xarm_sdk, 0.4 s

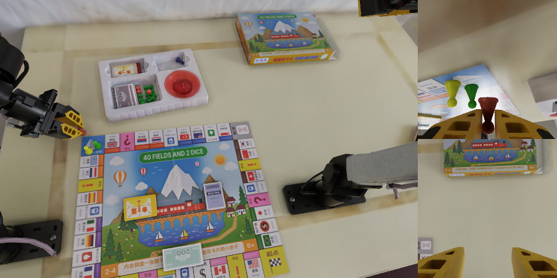R 279 -400 301, 46 -1 -89, -1 -100 1, 37. L 228 220 50, -8 -59 -81, 94 -31 13, 8. Camera -78 6 558, 43 -16 -89, -16 -98 10
right.set_servo_cartesian([278.6, -400.2, 300.9, 179.3, -27.2, 0.0])
right.set_gripper_position(338)
left.set_servo_cartesian([227.9, 220.1, 50.3, 171.0, 35.3, 66.8])
left.set_gripper_position(76)

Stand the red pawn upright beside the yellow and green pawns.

right.set_servo_cartesian([278.6, -400.1, 301.0, 179.3, -27.2, 0.0])
right.set_gripper_position(335)
left.set_servo_cartesian([223.3, 220.5, 40.2, 174.0, 35.9, 68.6])
left.set_gripper_position(31)
